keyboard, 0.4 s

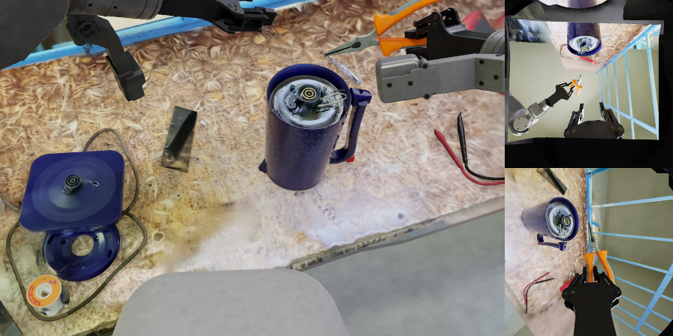R 223 452 470, -32 58 75, -22 -81 54, 16. L 14 383 454, 76 47 44, -50 1 87, 38. Camera 803, 2 85 52, 100 -3 0

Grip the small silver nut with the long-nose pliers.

R> a32 r17 w3 i7 q10 l11 x16 L> x1
